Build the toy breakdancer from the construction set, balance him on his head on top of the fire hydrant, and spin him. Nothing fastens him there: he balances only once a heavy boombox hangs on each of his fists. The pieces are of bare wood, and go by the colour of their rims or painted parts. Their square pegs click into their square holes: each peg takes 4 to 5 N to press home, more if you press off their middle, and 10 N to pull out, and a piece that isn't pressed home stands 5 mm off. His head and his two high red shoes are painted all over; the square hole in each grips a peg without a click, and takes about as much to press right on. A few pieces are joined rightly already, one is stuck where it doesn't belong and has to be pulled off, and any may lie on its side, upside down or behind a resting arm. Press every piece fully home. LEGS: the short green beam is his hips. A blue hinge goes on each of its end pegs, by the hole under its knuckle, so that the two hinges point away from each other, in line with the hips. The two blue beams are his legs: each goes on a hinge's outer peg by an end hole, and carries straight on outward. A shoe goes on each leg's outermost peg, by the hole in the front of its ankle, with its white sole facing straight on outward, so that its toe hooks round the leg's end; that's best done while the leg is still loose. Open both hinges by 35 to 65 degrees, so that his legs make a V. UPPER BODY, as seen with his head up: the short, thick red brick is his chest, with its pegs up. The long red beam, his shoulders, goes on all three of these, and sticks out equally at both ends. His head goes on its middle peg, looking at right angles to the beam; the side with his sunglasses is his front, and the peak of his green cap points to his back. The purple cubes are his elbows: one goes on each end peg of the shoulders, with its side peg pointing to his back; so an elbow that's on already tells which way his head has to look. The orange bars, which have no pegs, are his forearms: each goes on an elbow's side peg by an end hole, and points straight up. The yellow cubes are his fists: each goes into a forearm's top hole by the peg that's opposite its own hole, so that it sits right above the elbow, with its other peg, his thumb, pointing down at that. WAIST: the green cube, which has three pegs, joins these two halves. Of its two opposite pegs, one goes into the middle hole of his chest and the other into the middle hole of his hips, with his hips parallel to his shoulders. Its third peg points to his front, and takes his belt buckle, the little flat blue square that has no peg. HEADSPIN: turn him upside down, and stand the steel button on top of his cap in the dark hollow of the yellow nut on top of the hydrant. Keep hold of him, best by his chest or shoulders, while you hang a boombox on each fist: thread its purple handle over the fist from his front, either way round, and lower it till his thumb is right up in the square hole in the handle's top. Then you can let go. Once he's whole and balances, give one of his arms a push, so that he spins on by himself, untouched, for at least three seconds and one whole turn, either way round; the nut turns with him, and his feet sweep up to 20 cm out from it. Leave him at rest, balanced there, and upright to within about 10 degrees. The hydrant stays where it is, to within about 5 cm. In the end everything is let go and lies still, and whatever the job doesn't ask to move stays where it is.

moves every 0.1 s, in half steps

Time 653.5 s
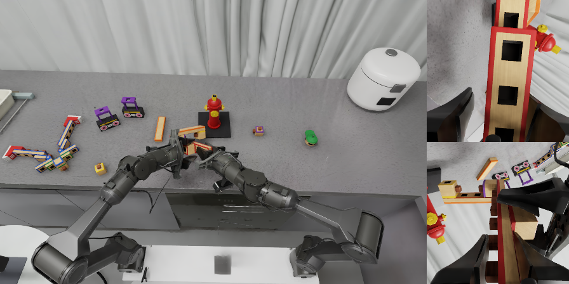C556 R493666355435532569425456450026 L483672359559555560498427569054

R521506513503512492490 L496486501506500503500
R522506515503512492490 L496486501
R522506515503512492490 L496486501506500503500
R522506515503512492490 L496486501506500503500
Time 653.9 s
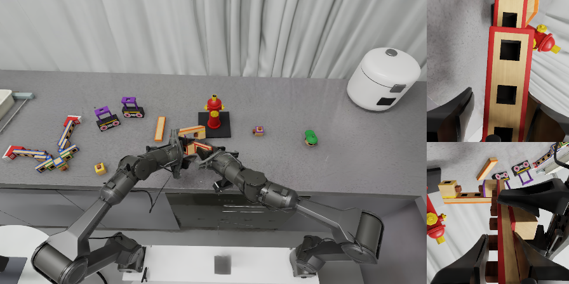C556 R493666355435532569425456450026 L483671359558555560498427568054

R521506513503512492490 L496488501
R521506513503512492490 L496490501
R522506515503512492490 L497490500
R522506515503512492490 L496490501
R522506515503512492490 L496490501
R522506515503512492490 L496490501
R522506515503512492490 L496490501
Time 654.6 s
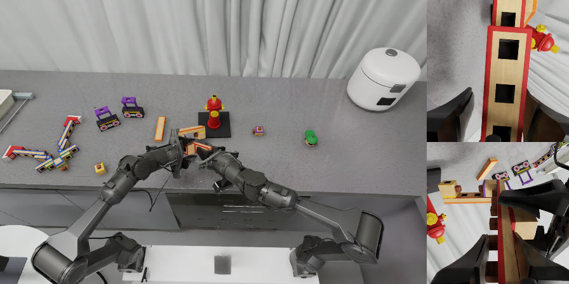C556 R493666355435532569425456450026 L483671359558555560498427568054

R521506513503512492490 L496492501
R518506513503510492490 L496492501
R515504510503508494490 L496494501
R513502510501506496490 L497494500
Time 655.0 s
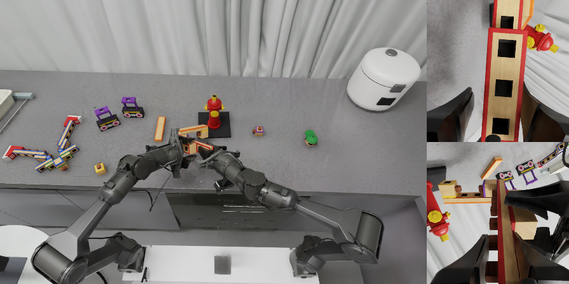C556 R494666356437532571423458451026 L483671359558554560498427568054

R511502509501506496490 L497496500
R513502507501506496490 L497496500
R510502507501506496490 L497494500
R510502507501506496490 L497494500
R510502507501506496490 L500496503
R511502509500506497490 L503498506
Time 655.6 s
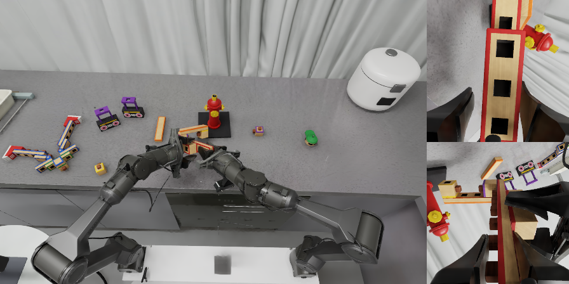C556 R494666356437533571423459451026 L483671359558555560499426568054

R511502509500506497490 L506498506
R510500507503506497490 L507498507500502500500
R510500507503506497490 L504496507
R510500507503506497490 L503494506
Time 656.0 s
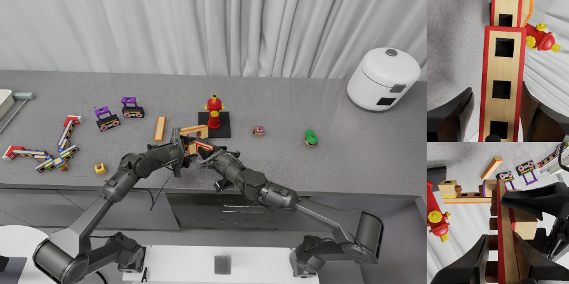C556 R494666356437533571423458451026 L484671360558555559500427568054

R511502509501506496490 L500496503
R511502509501506496490
R511502509501506496490 L499496501
R510502507501506496490 L499496501
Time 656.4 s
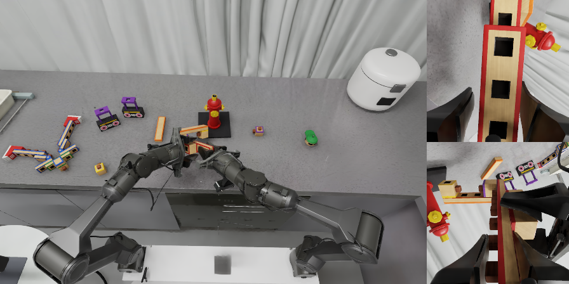C556 R494666356437533571423459451026 L484671360559555559500427568054

R510502507501506496490 L499496501
R510500507503506497490 L497496503
R511500509503506497490 L497498503
R511502509500506497490 L499498501
R511502509501506496490 L499498501
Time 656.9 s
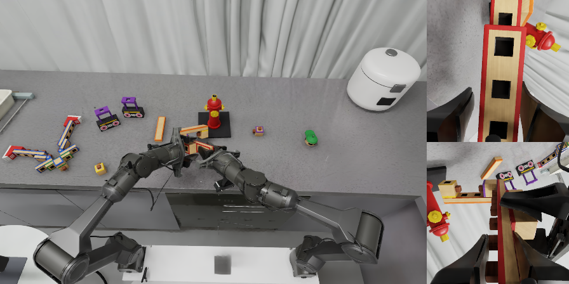C556 R494666356437533571423458451026 L484671360559555559500427568054

R510502507501506496490 L497498503
R510502507503506497490 L497498503
R510500507503506497490 L499496501
R511502509501506496490 L499496501
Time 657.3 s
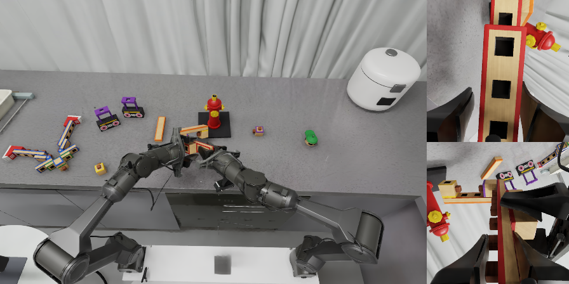C556 R494666356437532571423458451026 L484671360559555559500427568054

R511502509501506496490 L497496503
R511502509501506496490 L497496503
R510500507501506496490 L497498503
R510500507501506496490
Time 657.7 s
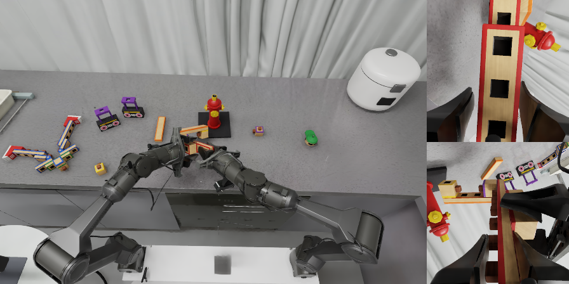C556 R494667356437533571423459451026 L484671360559555559500427568054

R510500507503506497490
R511500509501506499490
R511500509501508499490
R510500507501506496490
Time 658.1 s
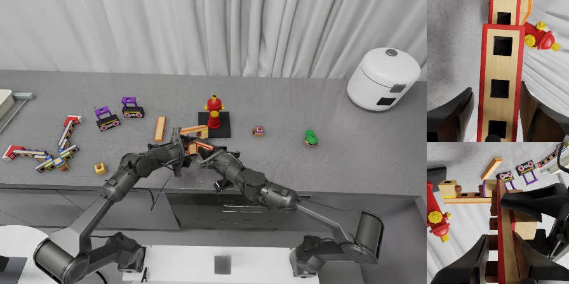C556 R494667356437533571423458451026 L484671360559555559500427568054

R510500507501506496490
R511500509501506496490 L499496499
R511500509503506497490 L497494497
R511500509503506497490 L497494497501498499500
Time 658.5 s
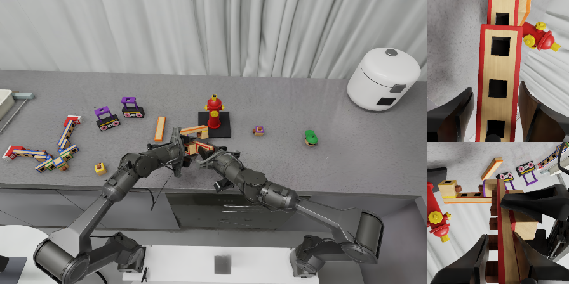C556 R494667356437533571423458451026 L484671360559555559500427568054

R511500509503506497490 L497492497
R510500507503506497490 L497492497
R510500507501506496490 L496492499
R510500507501506496490 L497492497
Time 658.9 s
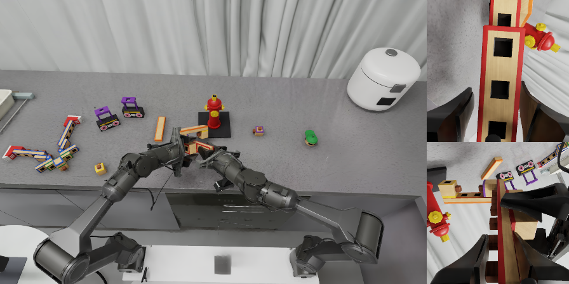C556 R494667356437533571423458451026 L484671360559555559499427568054

R511500509501506496490 L497492497
R511500509503506497490 L497492497
R511500509503506497490 L499492499
R510500507503506497490 L499492499
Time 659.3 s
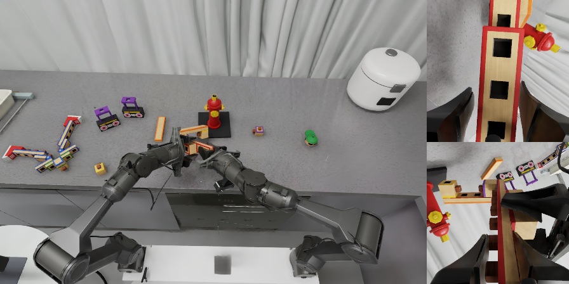C556 R494667356437533571423458451026 L484671360558555560499427568054

R510500507501506496490 L497492497
R510500507501506496490 L497492497
R511500509501506496490 L499492499
R511500509503506497490 L499492499
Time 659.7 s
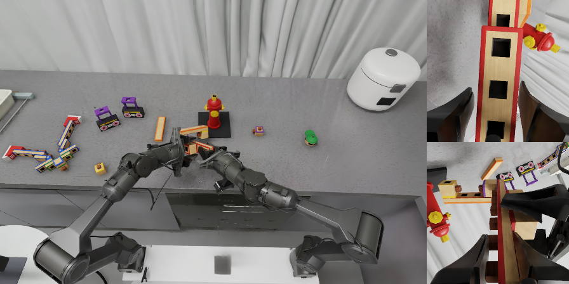C556 R494667356437533571423458451026 L484671360558555560499427568054

R511500509503506497490 L497492497
R510498507503506497490 L497492497
R510500507503506497490 L499492499
R510500507501506496490 L497492497
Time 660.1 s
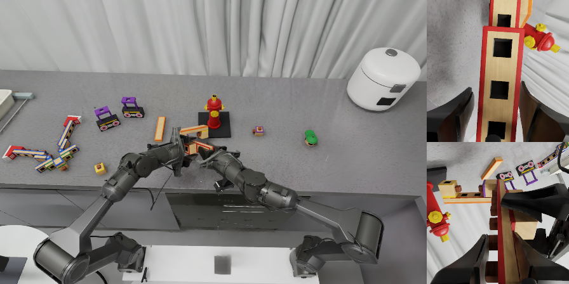C556 R494667356437533571423458451026 L484671360558555560499427568054

R511500509501506496490 L497492497
R511500509501506496490 L499492499
R511500509503506497490 L499492499
R510498507503506497490 L497492497
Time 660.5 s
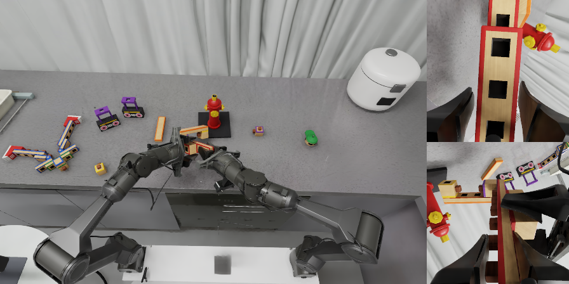C556 R494667356437533571423459451026 L484671360558555560499427568054

R510498507503506497490 L497492497
R510500507503506497490 L499492499
R511500509503506497490 L499492499
R511500509503506497490 L497492497
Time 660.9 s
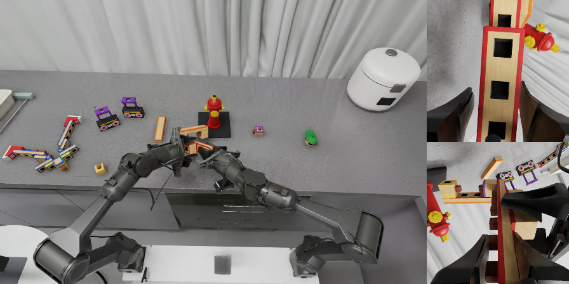C556 R494667356437533571423458451026 L484671360558555560499427568054

R511500509501506496490 L497492497
R510500507501506496490 L499492499
R510500507501506496490 L499492499504500499460
R510500507503506497490 L497492497504500499460
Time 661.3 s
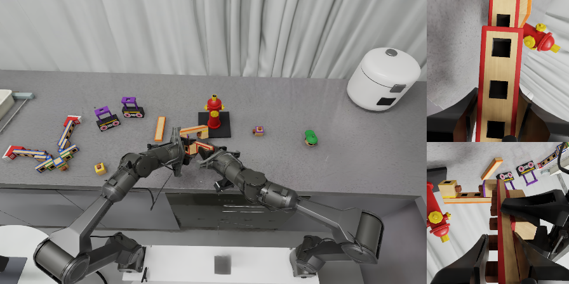C556 R494667356437533571423458452027 L484671360558555560499427568036

R511500509503506497490 L497492497504500499461
R511500509504506496490 L497494497503500500469
R510500507503506494490 L499494496503500500469
R510500507503506494490 L499494496501500499469
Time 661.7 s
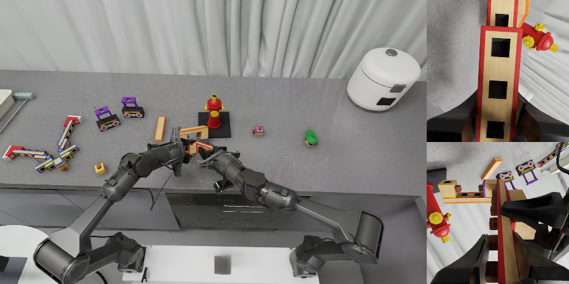C556 R494667356437533571423457452027 L484671360558555560499427568032

R511500509504506493490 L499494496
R511498509504506493490 L499494496
R513500510503506494490 L499494496
R513500510506506494490 L499494496
